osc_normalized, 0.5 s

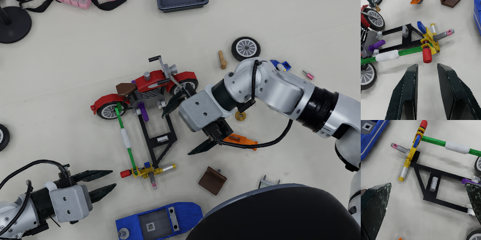R 265 0 83, -14 74 -66, 93 33 17, 77. L 222 144 62, 19 -87 -45, -92 1 -39, 20. Camera 76 54 684, 33 -10 -94, -28 -96 0

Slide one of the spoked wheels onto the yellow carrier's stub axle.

[0.225, -0.314, 0.003, -0.369, -0.328, 0.266, -0.92, 0.000, 0.000, 0.000, 0.000, 0.000, 0.000, 0.49]
